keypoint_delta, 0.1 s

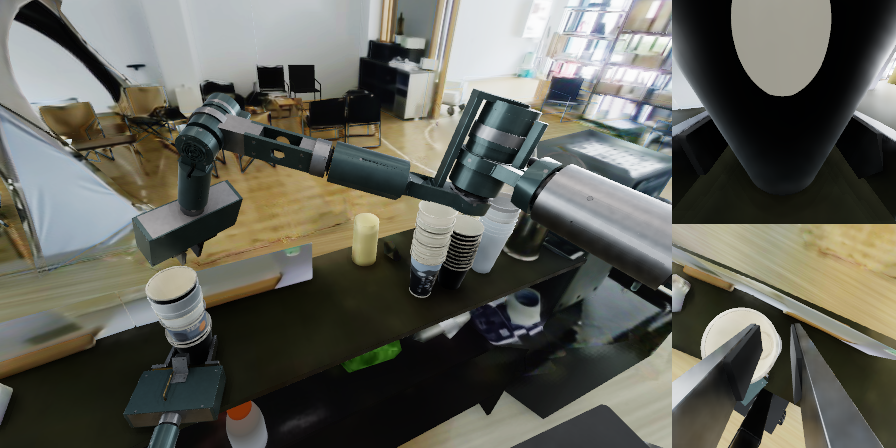R -271 389 454, -38 86 33, 65 0 76, 22. L -300 621 419, -9 7 99, 100 0 9, 70. Base. Head -20 35. Camera 654, 0 58 82, 100 -1 0

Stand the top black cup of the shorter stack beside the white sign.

R499502499496500495502501502 L500500500496500500505500501 B500500500 E500500
